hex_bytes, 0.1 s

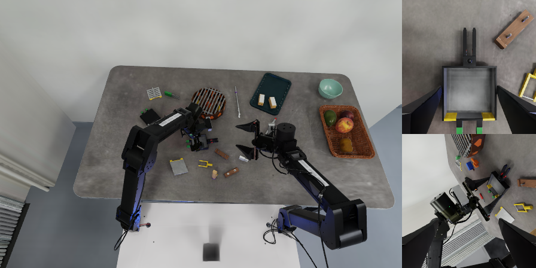R 164 786 432, -81 36 46, 10 86 -49, 87. L 10 945 493, 33 94 4, 17 -2 -99, 76. Camera 979, 2 87 49, 100 -2 0

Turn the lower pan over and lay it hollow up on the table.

8008008008008008000007FC7FF81580080080099D
